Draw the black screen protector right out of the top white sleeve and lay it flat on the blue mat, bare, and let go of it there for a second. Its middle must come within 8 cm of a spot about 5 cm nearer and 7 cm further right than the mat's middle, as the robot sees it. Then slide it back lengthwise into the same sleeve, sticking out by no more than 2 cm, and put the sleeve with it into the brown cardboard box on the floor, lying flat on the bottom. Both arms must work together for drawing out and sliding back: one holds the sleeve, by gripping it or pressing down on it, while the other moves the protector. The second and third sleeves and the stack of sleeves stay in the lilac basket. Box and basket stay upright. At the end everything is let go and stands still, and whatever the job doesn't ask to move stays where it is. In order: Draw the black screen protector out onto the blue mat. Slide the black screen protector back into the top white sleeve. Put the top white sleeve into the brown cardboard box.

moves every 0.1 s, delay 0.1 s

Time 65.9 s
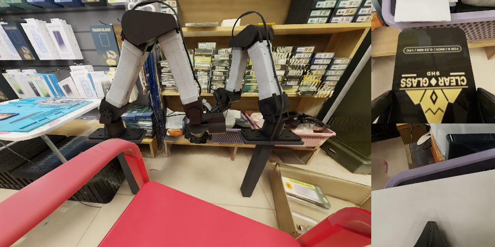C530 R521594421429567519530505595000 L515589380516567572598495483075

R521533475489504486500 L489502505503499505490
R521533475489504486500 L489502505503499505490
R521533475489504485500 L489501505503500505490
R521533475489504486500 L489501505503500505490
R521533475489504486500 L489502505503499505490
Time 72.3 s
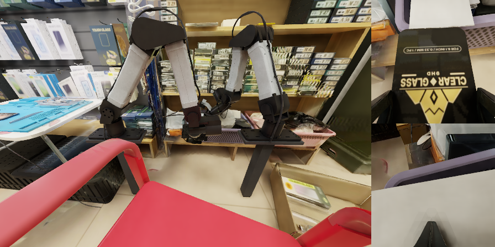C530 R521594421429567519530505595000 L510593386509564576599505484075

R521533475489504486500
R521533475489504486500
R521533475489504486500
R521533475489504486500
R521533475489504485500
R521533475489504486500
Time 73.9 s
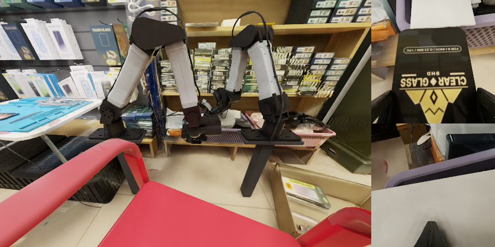C530 R521594421429567519530505595000 L510593386509564576599505484075

R521533475489504485500
R521533475489504486500
R521533475489504486500
R521533475489504486500 L502500501
R521533475489504486500 L503500501500500499490
R521533475489504486500 L505499501
R521533475489504485500 L507499502499500497490
R521533475489504486500 L509498502499500497490
R521533475489504486500 L511498503499500496490
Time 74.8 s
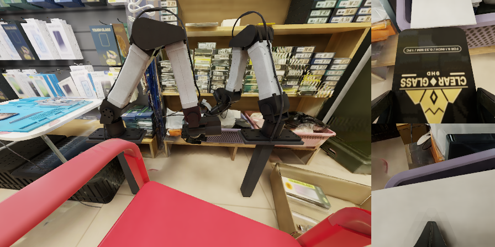C530 R521594421429567519530505595000 L510593386509564576599505484075

R521533475489504486500 L512498503498500496490
R521533475489504486500 L513498503498500495490
R521533475489504485500 L515498503498500495490
R521533475489504485500 L516498503498500495490
R521533475489504486500 L515498502498500495490
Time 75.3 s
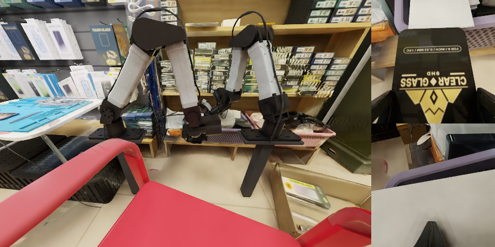C530 R521594421429567519530505595000 L511593387510564576599505484075

R521533475489504486500 L513499502498500496490
R521533475489504486500 L511499501497500496490
R521533475489504485500 L510499501497500496490
R521533475489504486500 L510499501497500496490
R521533475489504486500 L510499500497500496490
R521533475489504485500 L510499500497500496490
R521533475489504485500 L510499500497500496490
R521533475489504486500 L510499500497500496490
R521533475489504486500 L510499500497500496490
R521533475489504486500 L509499500497500496490
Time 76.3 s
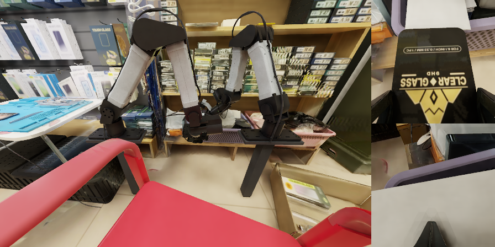C530 R521594421429567519530505595000 L512593387510564576599504484075

R521533475489504485500 L509499500498500497490
R521533475489504486500 L508499499498500497490
R521533475489504486500 L507499499
R521533475489504486500 L505499499
R521533475489504485500 L505499499
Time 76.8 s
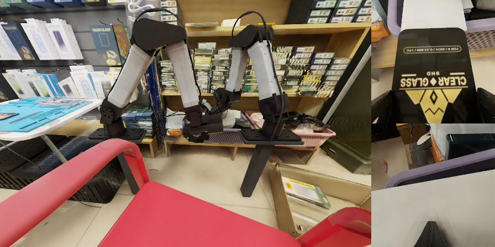C530 R521594421429567519530505595000 L513593387511565575599502484075

R521533475489504485500 L504499499
R521533475489504486500 L504499499
R521533475489504486500 L504499499
R521533475489504486500 L504499499
R521533475489504486500 L504499499
R521533475489504486500 L504499500
R521533475489504485500 L504498500
R521533475489504485500 L503498500
R521533475489504486500 L503498500
R521533475489504486500 L503498500
R521533475489504486500 L503498500
R521533475489504486500 L502498500
R521533475489504486500 L501498500
R521533475489504485500 L501498499
R521533475489504486500 L501498499
R521533475489504486500 L501498499
R521533475489504486500 L501498499
R521533475489504485500
R521533475489504485500 L501498499
R521533475489504486500 L501498499
R521533475489504486500 L501498499
R521533475489504486500 L501498499
R521533475489504486500 L502498499
R521533475489504485500 L501498500
R521533475489504485500
R521533475489504486500
R521533475489504486500
R521533475489504486500
R521533475489504486500
R521533475489504485500
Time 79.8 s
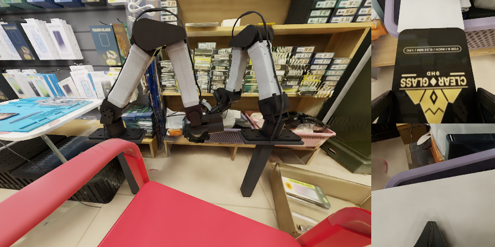C530 R521594421429567519530505595000 L514593387512566575599501484075

R521533475489504485500
R521534475489504485500
R521533475489504486500
R521533475489504486500
R521533475489504485500 L499502500
R521533475489504486500 L498503500
R521533475489504486500 L498504500
R521533475489504486500 L498506500
R521533475489504485500 L498507500
R521533475489504485500 L497508500
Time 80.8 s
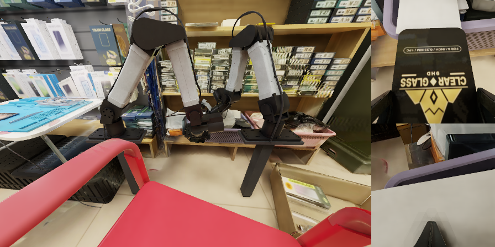C530 R521594421429567519530505595000 L515593387513565575599499484075

R521533475489504486500 L496509500
R521533475489504486500 L496510500
R521533475489504486500 L495510501
R521533475489504486500 L495510502
R521533475489504485500 L494510504
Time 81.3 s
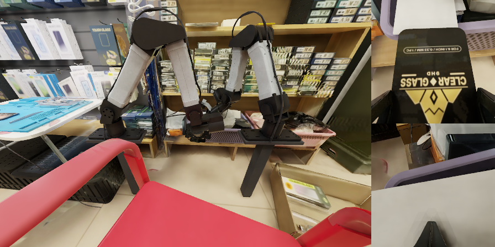C530 R521594421429567519530505595000 L515593387514565574599498484075

R521533475489504485500 L494510507500500503490
R521533475489504486500 L494510506500500503490
R521533475489504486500 L493510506500500504490
R521533475489504486500 L494510503500500504490
R521533475489504486500 L493510503500500504490
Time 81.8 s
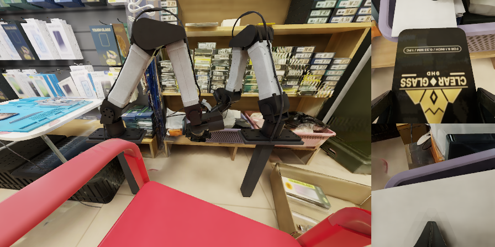C530 R521594421429567519530505595000 L516593388514565574599497484075

R521533475489504485500 L493510503500500504490
R521533475489504486500 L493510503500500504490
R521533475489504486500 L493510503501500504490
R521533475489504485500 L493510503501500504490
R521533475489504486500 L493510503501500504490
R521534475489504486500 L493510503501500504490
R521533475489504486500 L493510503501500504490
R521533475489504485500 L493509503500500504490
R521533475489504485500 L494506502500500503490
R521533475489504486500 L495506502
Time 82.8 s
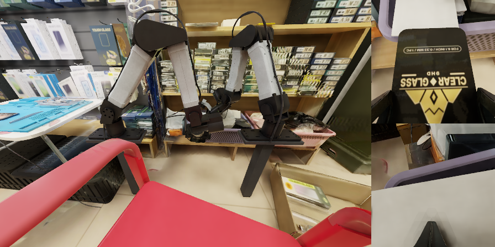C530 R521594421429567519530505595000 L515594388514565575599498483075

R521533475489504486500 L495505501
R521533475489504486500 L495505501
R521533475489504486500 L495505500
R521534475489504485500 L495505500
R521533475489504485500 L495505500
R521533475489504486500 L495505500
R521533475489504486500 L495505500
R521533475489504486500 L495505500
R521533475489504486500 L495505500
R521533475489504486500 L496505500
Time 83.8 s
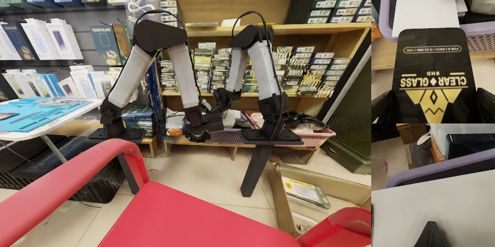C530 R521594421429567519530505595000 L515594389514564575599499483075

R521533475489504486500 L497504500
R521533475489504485500 L497504499
R521533475489504486500 L497504499
R521533475489504486500 L497504498
R521533475489504486500 L497503497
R521533475489504485500 L497503495
R521533475489504486500 L496502492
R521533475489504486500 L495501488
R521533475489504486500 L494500485
R521533475489504486500 L493499484
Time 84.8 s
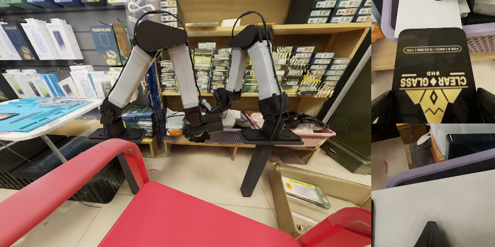C530 R521594421429567519530505595000 L514594389513564576599499484075

R521533475489504486500 L495496483
R521533475489504486500 L496494483
R521533475489504486500 L498488485
R521533475489504486500 L502482487
R521533475489504486500 L505479490
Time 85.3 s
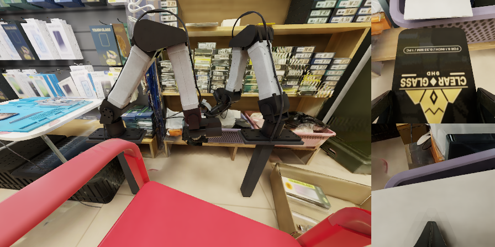C530 R521594421429567519530505595000 L511595384510566574599503484075

R521533475489504486500 L508477492501500496490
R521533475489504486500 L510478494501500496490
R521533475489504486500 L510481495501500495490
R521533475489504486500 L512482495501500495490
R521533475489504485500 L514482495501501494490
